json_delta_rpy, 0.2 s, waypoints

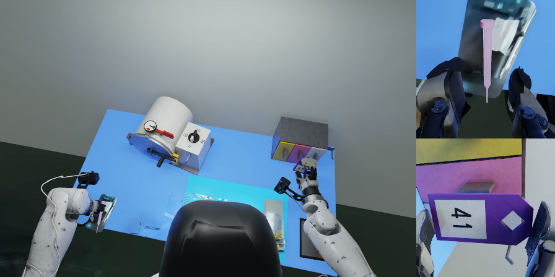R 535 -355 137, 98 9 -20, 21 -15 97, 93. L 341 440 63, 18 0 -98, 1 -100 0, 40. Camera 64 4 1167, 48 2 -87, 5 -100 1

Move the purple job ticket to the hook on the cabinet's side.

{"right": {"position": {"x": 4.8, "y": -67.8, "z": -7.3}, "rotation": {"roll": -3.2, "pitch": -4.9, "yaw": 3.6}, "grip": 0.72}, "left": {"position": {"x": 0.0, "y": -0.1, "z": -0.1}, "rotation": {"roll": 0.1, "pitch": 0.0, "yaw": 0.0}}}
